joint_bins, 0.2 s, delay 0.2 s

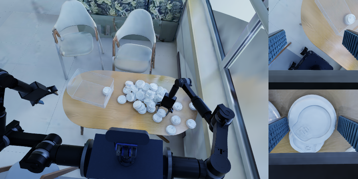R joints -12 72 -41 99 87 42, 479 -234 24, -22 16 -96, -35 -93 -8, 76. L joints -56 1 -105 77 -126 119, 308 497 426, 31 -1 -95, 61 -76 21, 84. Camera -133 -24 1296, 54 3 -84, 9 -100 3

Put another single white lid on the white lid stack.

128 128 128 128 128 128 201 128 128 128 128 128 128 255
